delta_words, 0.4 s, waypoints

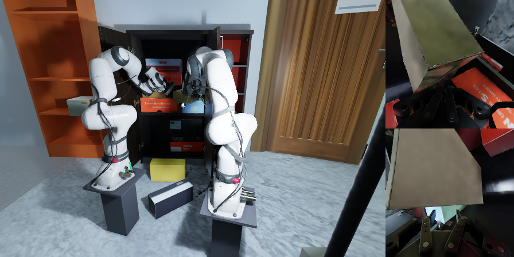R 49 244 1525, -2 63 78, 23 -76 61, 56. L -145 260 1593, 55 66 50, -60 74 -31, 1. Camera 921, 0 33 94, 100 -1 0

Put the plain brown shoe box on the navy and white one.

R left 15 down 1 away 12 tipaway 0 close 1 L right 18 up 6 away 6 tipaway 1 ccw 1 tipright 2 close 1
